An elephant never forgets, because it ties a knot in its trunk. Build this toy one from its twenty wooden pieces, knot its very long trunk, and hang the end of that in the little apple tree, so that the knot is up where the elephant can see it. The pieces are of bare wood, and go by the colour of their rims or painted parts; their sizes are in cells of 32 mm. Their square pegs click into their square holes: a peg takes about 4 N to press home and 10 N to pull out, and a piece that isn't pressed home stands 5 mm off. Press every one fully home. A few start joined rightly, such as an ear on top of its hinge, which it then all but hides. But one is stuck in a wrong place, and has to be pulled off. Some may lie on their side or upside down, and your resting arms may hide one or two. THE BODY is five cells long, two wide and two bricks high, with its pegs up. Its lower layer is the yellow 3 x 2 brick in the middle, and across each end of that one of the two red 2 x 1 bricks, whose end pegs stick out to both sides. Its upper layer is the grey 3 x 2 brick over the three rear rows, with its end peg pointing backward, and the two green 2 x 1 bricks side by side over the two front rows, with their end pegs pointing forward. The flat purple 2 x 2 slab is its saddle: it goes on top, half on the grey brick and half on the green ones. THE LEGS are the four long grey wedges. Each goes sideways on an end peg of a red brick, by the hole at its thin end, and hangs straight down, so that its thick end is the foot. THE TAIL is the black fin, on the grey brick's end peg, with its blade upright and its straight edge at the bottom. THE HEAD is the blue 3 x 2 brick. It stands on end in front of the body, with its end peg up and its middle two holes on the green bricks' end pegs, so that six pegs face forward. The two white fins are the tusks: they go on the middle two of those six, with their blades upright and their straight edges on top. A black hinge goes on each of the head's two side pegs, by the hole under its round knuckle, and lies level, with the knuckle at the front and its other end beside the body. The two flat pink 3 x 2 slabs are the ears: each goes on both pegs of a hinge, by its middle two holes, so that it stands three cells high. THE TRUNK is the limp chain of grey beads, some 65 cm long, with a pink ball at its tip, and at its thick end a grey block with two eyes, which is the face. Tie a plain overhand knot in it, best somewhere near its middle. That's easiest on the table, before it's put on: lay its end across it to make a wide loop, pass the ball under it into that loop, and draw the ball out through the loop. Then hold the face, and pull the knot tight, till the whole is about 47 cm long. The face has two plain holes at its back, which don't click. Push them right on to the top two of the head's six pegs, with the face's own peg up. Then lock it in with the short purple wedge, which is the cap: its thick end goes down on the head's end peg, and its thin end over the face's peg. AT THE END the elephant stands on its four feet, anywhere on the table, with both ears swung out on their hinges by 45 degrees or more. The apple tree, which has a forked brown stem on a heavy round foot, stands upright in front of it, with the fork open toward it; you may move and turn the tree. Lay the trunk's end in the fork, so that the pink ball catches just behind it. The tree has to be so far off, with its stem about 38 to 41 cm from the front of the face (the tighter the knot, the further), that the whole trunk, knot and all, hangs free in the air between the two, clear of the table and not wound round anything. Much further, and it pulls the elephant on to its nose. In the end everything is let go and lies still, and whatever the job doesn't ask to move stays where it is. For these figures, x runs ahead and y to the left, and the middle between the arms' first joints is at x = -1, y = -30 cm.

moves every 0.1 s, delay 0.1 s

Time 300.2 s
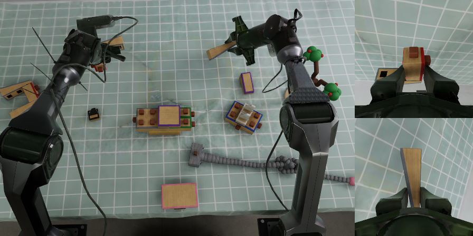C567 R536698397460583540464446576019 L438689379488588546402497480031

R484489511517493495490 L512488459503503499490
R484489510517493495490 L511490459502503499490
R485488509517494494490 L509492459502504500490
R486488509517494493490 L507494458502504500490
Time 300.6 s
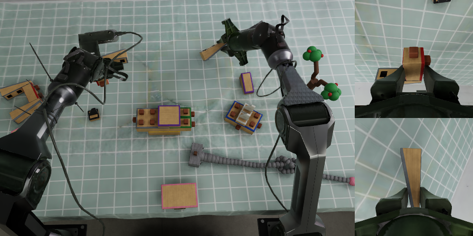C567 R530700400461578549452437562019 L442686363490588547401497484031

R487487508516495493490 L506495458502504499490
R488487507516495493490 L504498458502503499490
R489487506516495492490 L503500458502503499490
R490487506516495492490 L502502458502503499490
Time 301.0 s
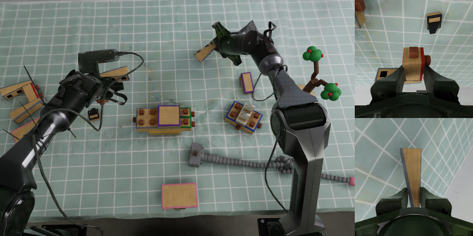C567 R526700401463574556444434550019 L443686350492588547401498487031

R492486505516496491490 L500504459502504499490
R493486504516496491490 L499506459502504499490
R493485503516496491490 L498506460502504499490
R494485502516496490490 L497512461501504499490
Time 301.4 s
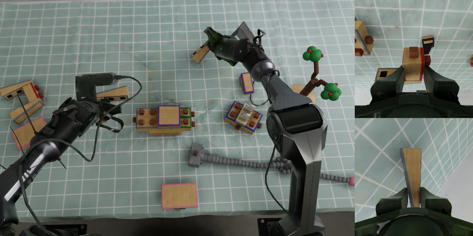C567 R522701401466568565433434535019 L442689334494588548400498492031

R495485501516497489490 L497516463501503499490
R496487501515497489490 L497518467501503499490
R496488499515497488490 L498524472501503499490
R497490497515497486490 L499529476502503499490
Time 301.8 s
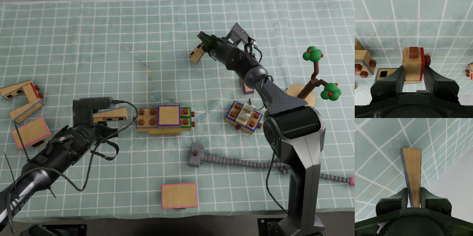C567 R519698401470561573425438521019 L441695322496588547400498495031

R499492497513498488490 L500526483
R500492495513498486490 L501525489
R500493492514497483490 L502525494501501498490
R502493489515497480490 L502523496
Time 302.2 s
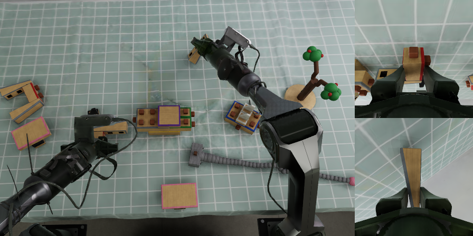C567 R516697399475553581416447509019 L440704317497587549400499496031

R504493488515498479490 L502521497
R506493487514499478490 L501515498
R508492486514499478490 L501511498
R510491484513500478490 L500507498
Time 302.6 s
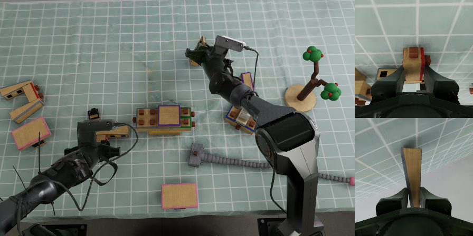C567 R515696395482544588406466498019 L441709317498587549400500497031

R510490485512500480490 L500505498
R509489489510501485490 L500504497
R509488491508502489490 L500504497
R508487492508502490490 L500503497
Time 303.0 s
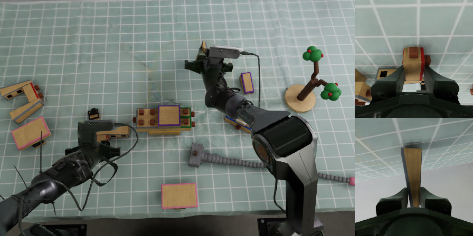C567 R517696391488538592402483494019 L441709317499587550400500497031

R508485492508502490490 L500503497
R508484493508502491490 L500503497
R507484495507501494490 L500504497
R506484496507501494490 L500503497
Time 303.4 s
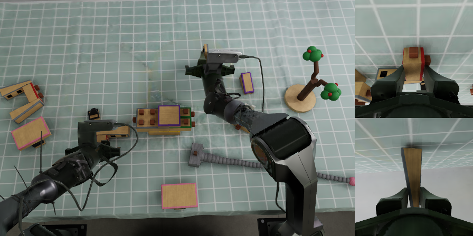C567 R518695388492535593400493493019 L441709317499587550400500497031

R506484495507501494490 L499503497
R505484497506501495490 L499503497
R504484498505501497490 L500503497
R504485500504501499490 L500502498
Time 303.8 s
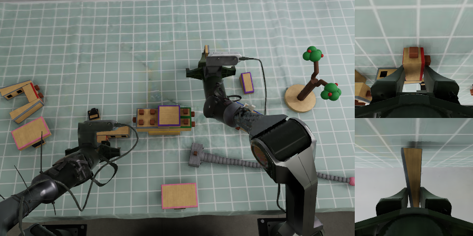C567 R519694387493532595400499493019 L441710317499587549400500497031

R505486500504502499490 L500502498
R505487500503502500490 L500502498
R505487500503502500490 L500502498
R505488500503501500490 L500502498
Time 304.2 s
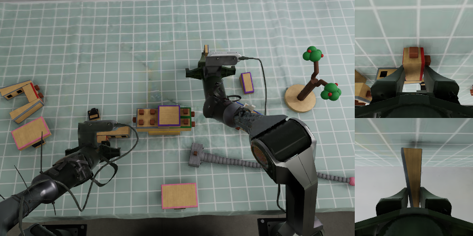C567 R519694387493531595400500493019 L441710317499587549400500497031

R504488500503501500490 L499502498
R504488500503501500490 L499502498
R503488500503501500490 L499502499
R504488500503501500490 L499502499
R504488500503501500490
R504488500503501500490 L499502499
R503488500503501500490 L499502499
R503488500503501500490 L499502499
R503489500503501500490
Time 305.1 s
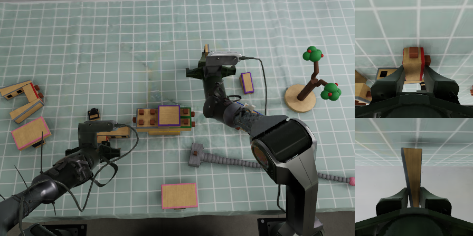C567 R519693387493531595400500493019 L441710317499587549400500497031

R504491500
R504492500
R503492500
R503492500
R503492500
R503492500
R503492500
R503492501
R503492501
R503492500
R503491500
R503492500
R502492500
R502492500
R503492501
R503492501
R503492501
R503492501
R503492500
R503492500
R502492500
R502492501
R503492501
R503492501
R506492500503504500490
R509492500503506499490
R517494498504512498490
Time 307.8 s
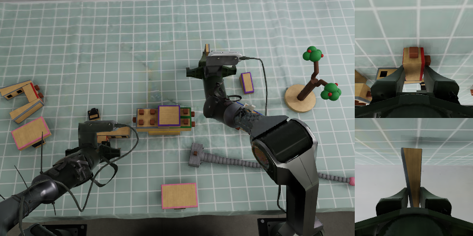C567 R520693387495530595400500495019 L441710317499587549400500497031

R523496497504517498490
R529498496504521497490
R532501496503523496490
R531501496504523496490
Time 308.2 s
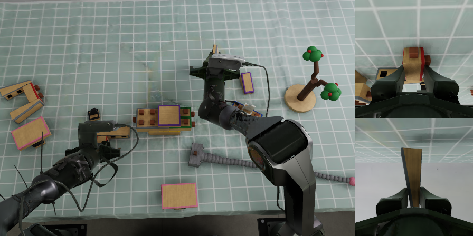C567 R526692385512527595401502512019 L441710317499587549400500497031

R528500496504522497490
R522499497503517497490
R518500497502513498490
R514502498502511498490
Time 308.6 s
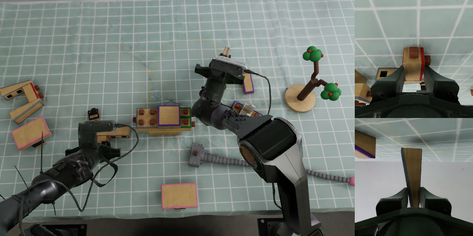C567 R534693384532524592405505532019 L441710317499587549400500497031

R512503499502509498490
R508504499501506498490
R505505500501504499490
R503505500
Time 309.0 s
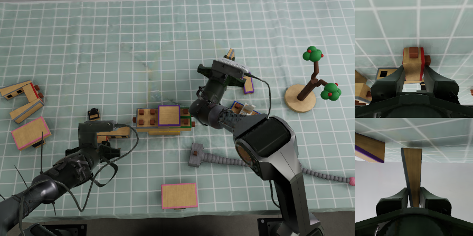C567 R537695384540523589408506539019 L441710317499587549400500497031

R502504501
R502503501
R502500501
hold
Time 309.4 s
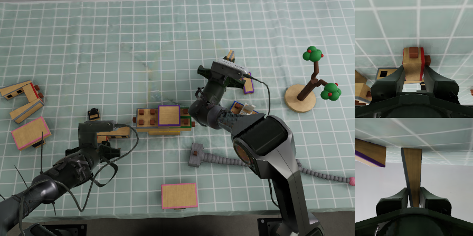C567 R537697384541522589409507540019 L441710317499587549400500497031

hold
hold
hold
hold
hold
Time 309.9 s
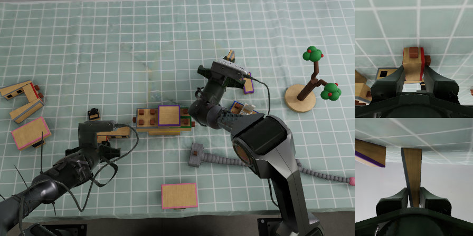C567 R537697384541522588409506541019 L441710317499587549400500497031

hold
hold
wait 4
R500500500500500500531 L500501499500500501515
R500500500500500500531 L500501499500500501515
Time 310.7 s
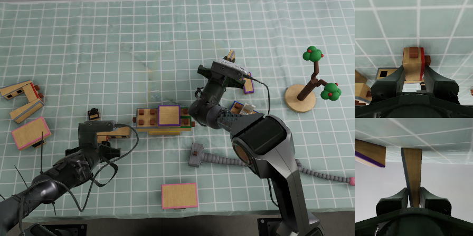C567 R537697384541522588409506541022 L441710317499587549400500497032

R500500500500500500523 L500501499499500501513
L501498501
L501497501
L501497501
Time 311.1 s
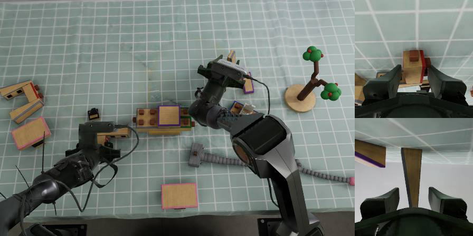C567 R537697384541522588409506541048 L441711316498587549400499498046

L501497501
L500496501
L500496501
R500499499 L500490500
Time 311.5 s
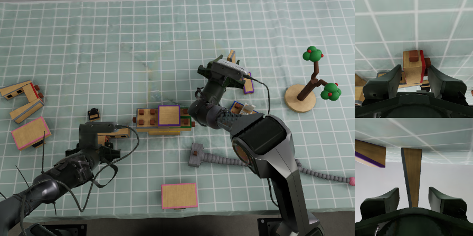C567 R537697384541522588409506541048 L441711316498587548400498499046

L500484499
R497493495 L498475497500498500500
R495486490 L498467497500497501500
R491474485 L497469500495497503500
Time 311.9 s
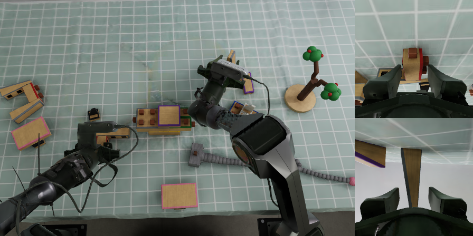C567 R536696383541522588409505541048 L440707315497588547400498497046

R490464481499499500500 L495476502490496504500
R494472485 L496483502492497503500
R493472494497495500500 L496490501488497502500
R490472503495491501500 L496494501484497502500
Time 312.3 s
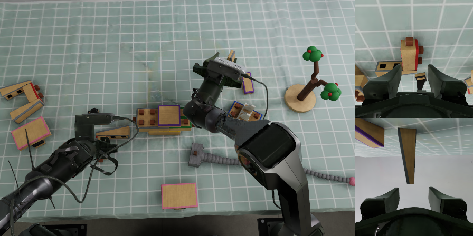C567 R533687379540522589409504540048 L439702315492592539400494494046

R484478517493485503500 L499494501480499500512
R480485529493481504500 L502494499478500498512
R485492524496485503500 L503494498485501498506
R483493525496483502510 L506492498486502496500
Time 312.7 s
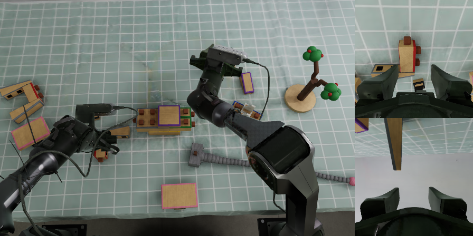C567 R528681385525529592403502525048 L438702316492598516400493494057

R480492528496480502510 L508491499485502494500
R478491531495476502505 L510490500487503494500
R478492530495474501500 L509491498490503494500
R480495525494473498500 L506492498494502496500
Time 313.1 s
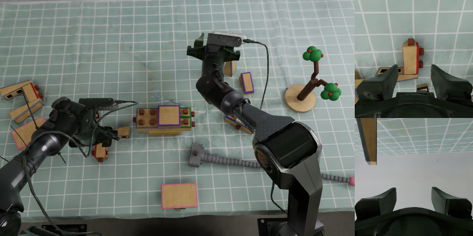C567 R522679393506533594400499507057 L440701316496600504400496497057

R482497521493473497500 L504492499497501497500
R486498515493473495500 L503492500
R489498511493474494500 L503493501
R494499506493474493500 L503493501
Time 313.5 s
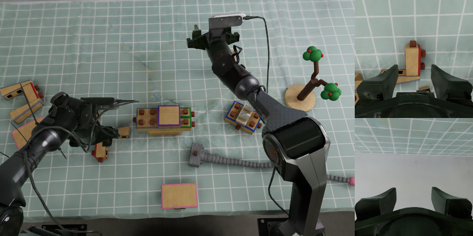C567 R517677400481539590402499480058 L441701316498600500400498497057

R497500502492475493500 L503493501
R503501496492475492500 L503492501
R508503492491476491500 L503492501
R513505488491476490500 L503492501
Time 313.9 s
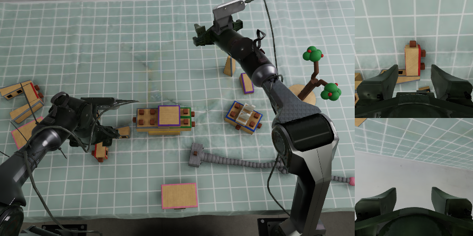C567 R517676402459549577412503452058 L441701316498600500400498497057

R517506485490477489500 L503493501
R522509479489477488500 L503493500
R527511476488478488500 L502494500
R529516472488478489500 L502495500
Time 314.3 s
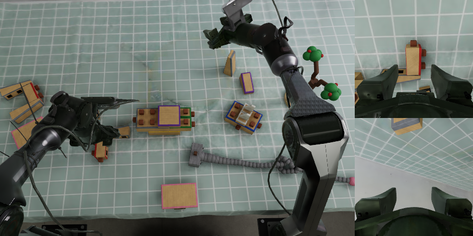C567 R523677398450560563425506434058 L441701316499600500400499498057

R528518472489480490500 L501495500
R521516476491484493500 L501494500
R516513479493486495500 L502494500
R513510481494488496500 L502495500
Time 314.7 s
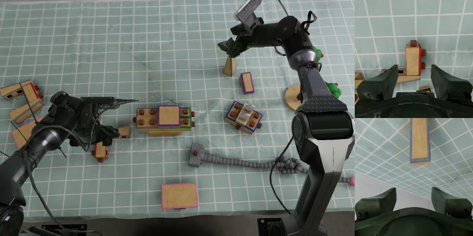C567 R532682391446571546439505421058 L441701316498600500400498498057

R513509482495489497500 L502495501
R512508484496490497500 L502494501
R510506486497492498500 L502494501
R507505489497493498500 L502495501
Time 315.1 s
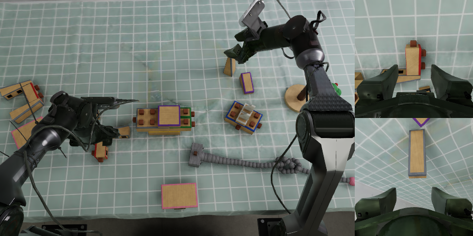C567 R537685386444575537448503415058 L441701316499600500400499498057

R506504490497494499500 L502495500
R506504489497494499500 L502495500
R507504489497494499500 L502495500
R507504489497494499500 L502495500
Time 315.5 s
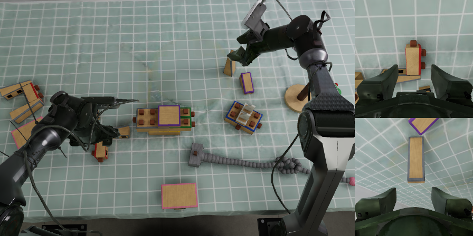C567 R538685385444576534451502413058 L441701316499600500400499498057

R505503491498495500500 L502495500
R503502493499497500500 L501495500
R502501495 L501496501
R501501495 L500497501
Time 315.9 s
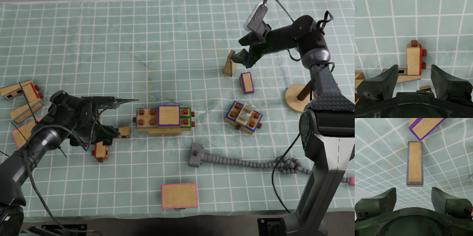C567 R539686384444576531453502412058 L441700316499600500400499498057

R501501494 L500497501
R501501494 L500497500
R501501494 L500497500
R501501494 L500497501
R501501494 L500497501
R501501494 L500497501
R500500496 L500498500
R500499497 L500498500
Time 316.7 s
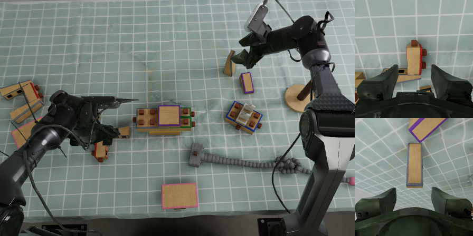C567 R540687383443577531454501411058 L441700316499600500400499498057

R499499498 L500498500
R499499498
R499499499
R499498499
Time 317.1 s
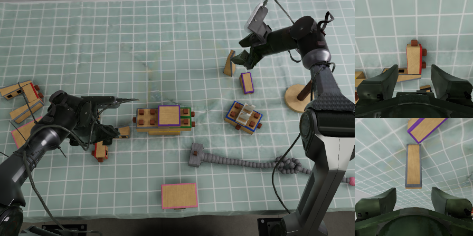C567 R540687383443577530454501411058 L441700316499600500400499498057

R499498499
R499498499
R499498499
R499498499
R499498499
R500498499
R499498499
R500498500
R500498500
R499498500500499500460 L500500500500500500460
R499497500500500500460 L500500500500500500460
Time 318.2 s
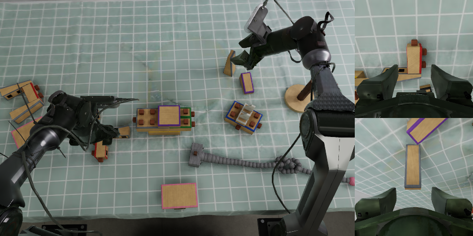C567 R540687383443577530455501411050 L441699316499600500400499498050

R500497500500500500460 L500500500500500500460
R500497501500500500477 L500500500500500500477
R500497501500500500495 L500500500500500500494
R500497502
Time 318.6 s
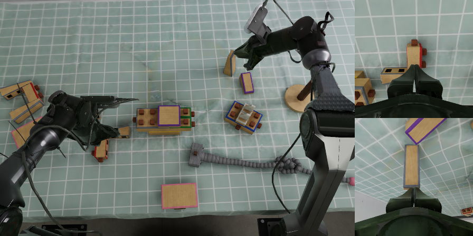C567 R540687382443577529455500411000 L441699316499600500400499498000

R500497502
R501497503
R501497503
R500497503
R500498502
R501498502
R500501503 L500504500
R498504504 L500507500
R496511507 L500509500
R493518509 L500510500
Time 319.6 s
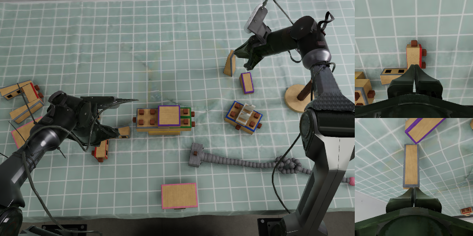C567 R540687382443577528455500411000 L441700315499600500400499498000

R491513509501499500500 L503498501501496498500
R489503508501498499500 L506487500501494497500
R481489500502495496500 L511479497500489493500
R475480492503493492500 L516473496501484490500
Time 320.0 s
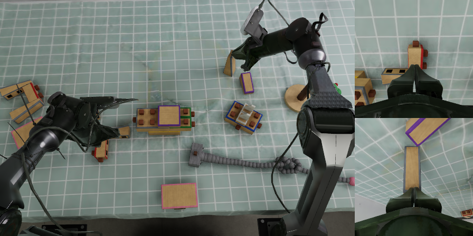C567 R537689384443577528457501410000 L443698315503600501400503493000

R469481483503489488500 L519474494500482488500
R465480479504487486500 L520476494499481487500
R473485484504490488500 L516483495499486490500
R475486482505490488500 L517487495498486489500
